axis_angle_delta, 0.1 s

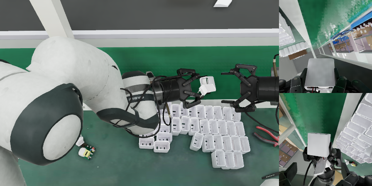R 412 -276 213, 29 81 -51, -85 -3 -52, 89. L 447 -240 164, 22 -96 -16, 92 15 37, 55. Camera 71 1 951, 41 -1 -91, -2 -100 0

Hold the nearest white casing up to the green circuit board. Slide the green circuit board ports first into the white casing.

right position: -1.5 -3.6 1.1; rotation: -0.72 -0.70 0.02 3.5
left position: 1.1 -0.1 -1.4; rotation: 0.65 0.63 0.42 4.6; gripper: 1.5
